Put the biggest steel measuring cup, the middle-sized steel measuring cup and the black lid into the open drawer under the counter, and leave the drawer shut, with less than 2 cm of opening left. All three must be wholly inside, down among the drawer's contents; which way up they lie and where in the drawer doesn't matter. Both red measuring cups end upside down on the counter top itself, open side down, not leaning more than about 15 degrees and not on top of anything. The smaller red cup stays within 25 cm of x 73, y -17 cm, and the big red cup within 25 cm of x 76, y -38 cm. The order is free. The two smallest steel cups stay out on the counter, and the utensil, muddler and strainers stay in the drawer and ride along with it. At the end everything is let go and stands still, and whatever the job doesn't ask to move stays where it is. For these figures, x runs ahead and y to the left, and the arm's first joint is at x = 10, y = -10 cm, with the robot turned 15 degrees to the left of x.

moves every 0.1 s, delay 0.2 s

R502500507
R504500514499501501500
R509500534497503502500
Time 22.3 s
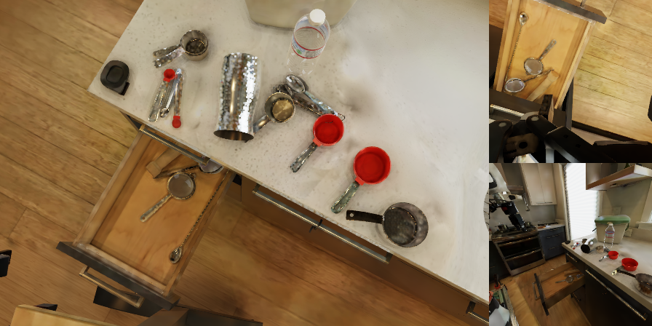C578 R402666250507599514401505516084e424600123

R514499554496504503500
R520497576494505504500
R522498591492506504500
R523500600491506505500
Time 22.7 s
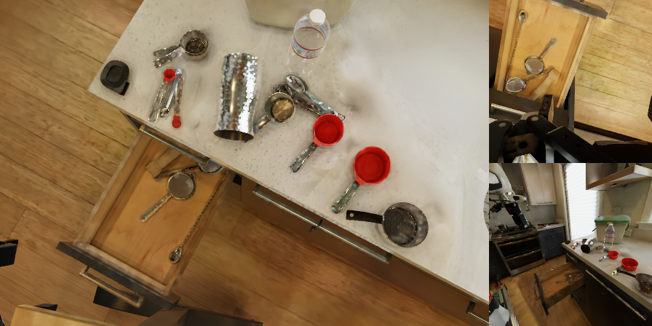C578 R405667256506599512402504519084e423596130

R522502604490506505500
R521510604492506505500
R520516601493506505500
R519527596495507503500
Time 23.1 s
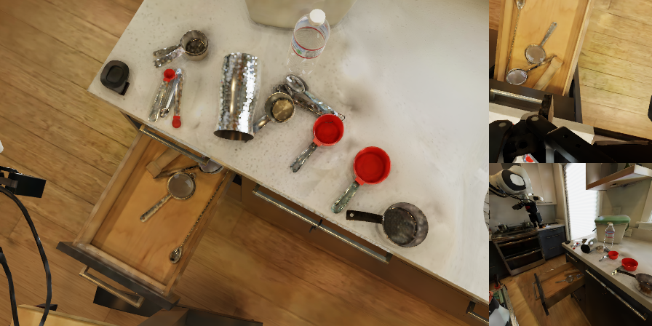C578 R412667280503600505403502525084e424588157

R518535592496507502500
R517542590498508501500
R516545589499508501500
R516545585500507501500
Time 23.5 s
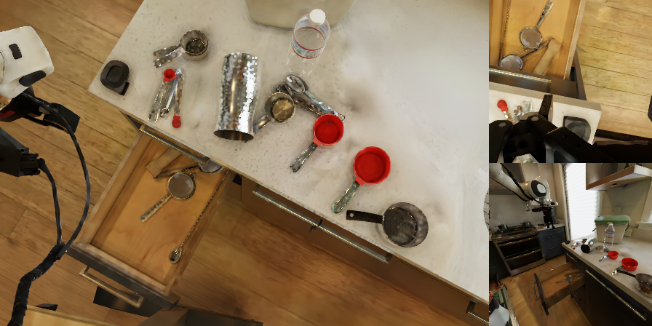C578 R419676305501600500404501529084e430589186

R516544581501507501500
R514538570501506501500
R511533561501505500500
R507523548501503500500
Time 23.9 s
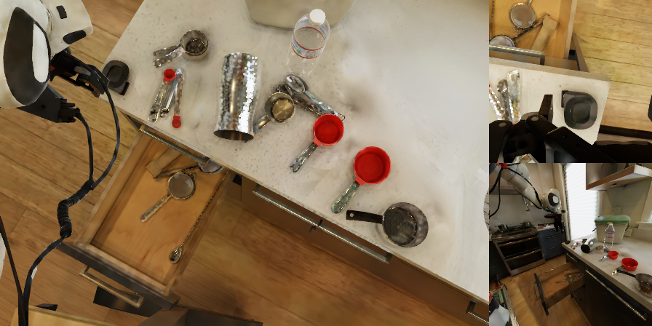C578 R424691325500600499406500534084e436598208

R504516539
R502509529
R502504523
R502501518
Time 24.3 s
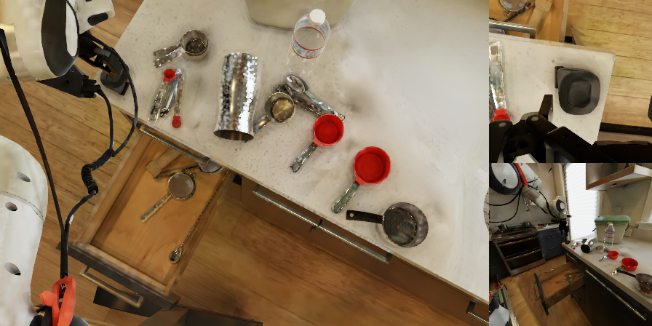C578 R427700337499600498407499536084e439607220

R503500514
R503499511
R503499509
R503498507
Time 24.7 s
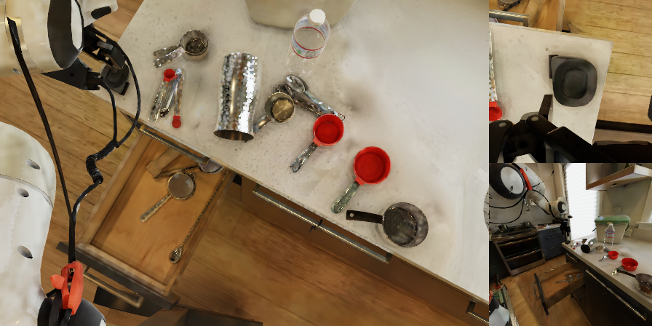C578 R427702341498600499407499536084e439610224

R503497506
R503497505
R502497505
R502497503
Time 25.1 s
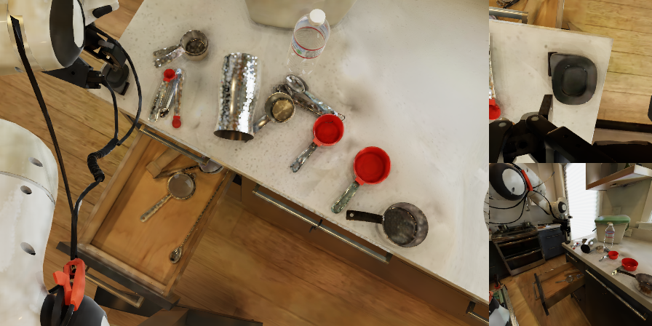C578 R427702342498600500407498536084e439610224

R501498502
hold
hold
hold
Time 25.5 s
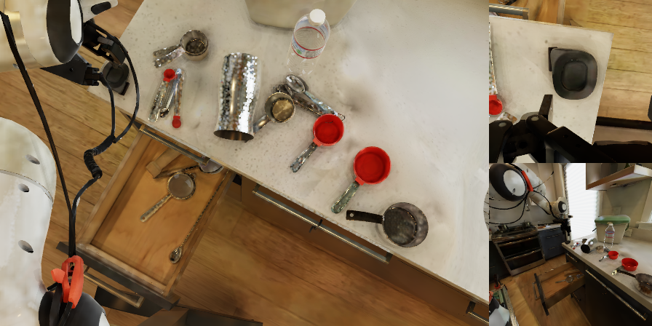C578 R427701343500600500407500537084e439611225

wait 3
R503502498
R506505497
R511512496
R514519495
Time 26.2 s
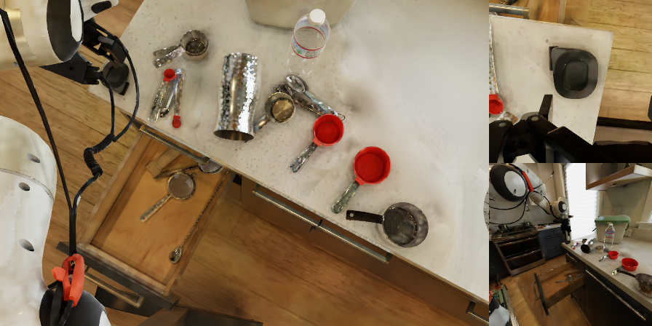C578 R428701343500600499407500537084e439611225

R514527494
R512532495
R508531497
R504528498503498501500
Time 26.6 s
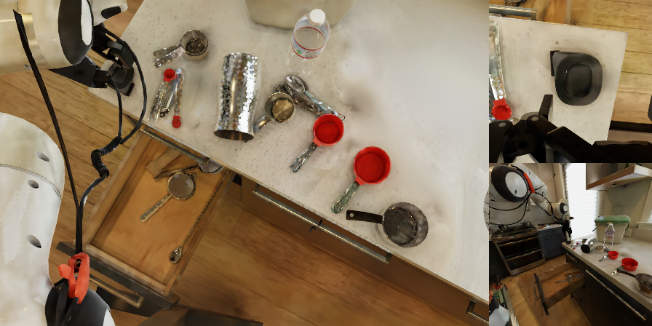C578 R431706342500600497408501539084e439612226

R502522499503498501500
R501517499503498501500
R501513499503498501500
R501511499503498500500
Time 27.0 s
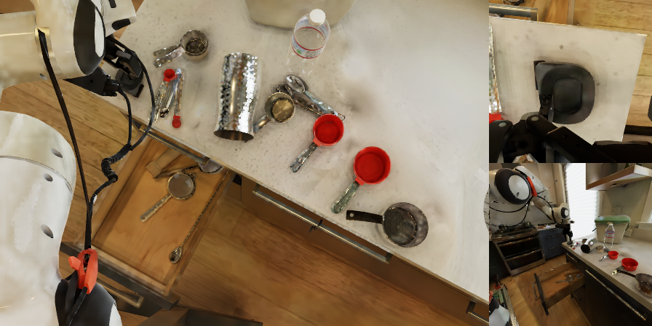C578 R432714341500600497408501539084e440614228

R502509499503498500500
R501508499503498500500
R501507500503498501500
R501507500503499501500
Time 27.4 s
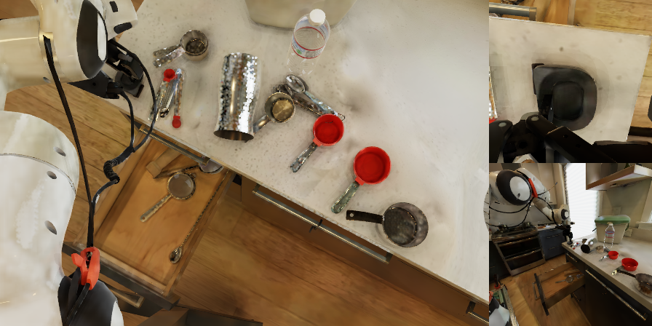C578 R432717341501600497408502539084e440615228

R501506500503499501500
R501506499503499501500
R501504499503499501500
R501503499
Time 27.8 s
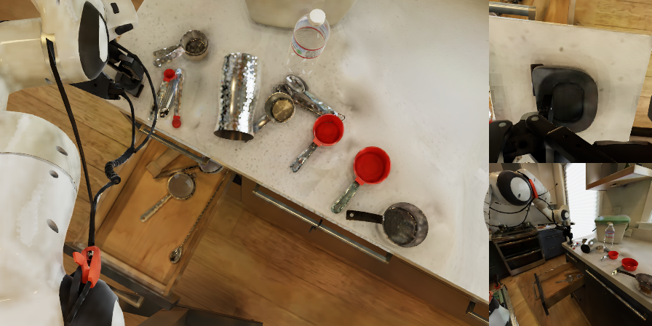C578 R432718342501600497408502539084e440615229

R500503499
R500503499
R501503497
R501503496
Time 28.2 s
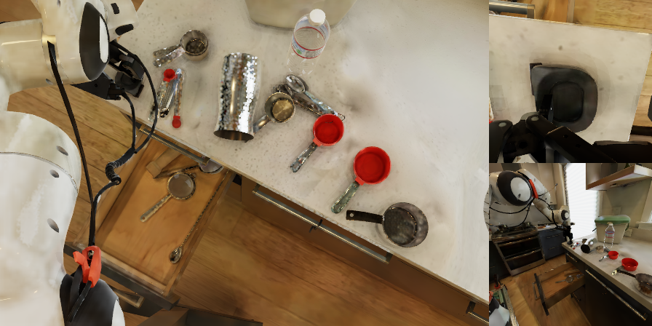C578 R432718342500600498408501539084e440615229

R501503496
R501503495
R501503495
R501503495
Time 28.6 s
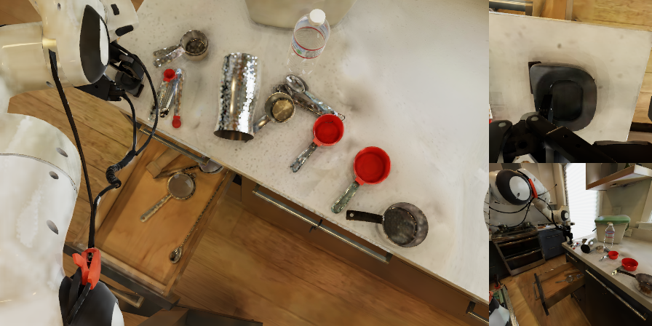C578 R432718342500600500408500538084e440614228

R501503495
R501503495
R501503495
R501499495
